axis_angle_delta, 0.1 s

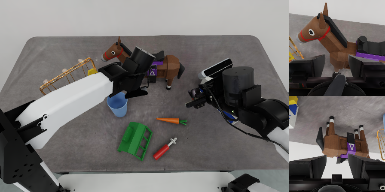R 303 -166 230, 71 32 -63, -41 91 1, 42. L 425 58 215, 81 9 -58, 15 -99 5, 47. Camera -5 8 695, 52 -1 -85, -1 -100 0

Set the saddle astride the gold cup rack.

right position: 0.0 0.0 0.0; gripper: 4.3
left position: 2.0 -4.3 1.3; rotation: 0.22 -0.76 -0.61 10.9; gripper: 4.2
